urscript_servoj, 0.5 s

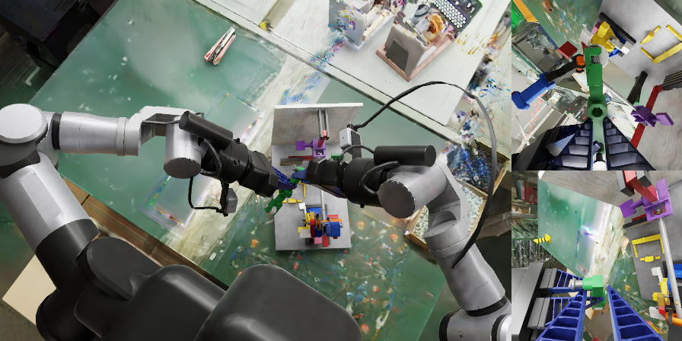R joints -73 -42 51 -91 -99 66 -50, 371 69 260, -4 67 -74, 26 -71 -65, 29. L joints -42 83 -49 -127 93 27 -114, 351 78 242, 25 -71 -66, 45 69 -57, 14. Camera 118 25 1130, 24 15 -96, 53 -85 0
servoj([-1.2757, -0.7322, 0.8950, -1.5944, -1.7360, 1.1543, -0.8709]) # right
rq_move(183) # right
servoj([-0.7290, 1.4403, -0.8628, -2.2192, 1.6181, 0.4789, -1.9959]) # left
rq_move(221) # left

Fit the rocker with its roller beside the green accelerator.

servoj([-1.2716, -0.7233, 0.9034, -1.5959, -1.7174, 1.1393, -0.8561]) # right
rq_move(255) # right
rq_move(255) # left
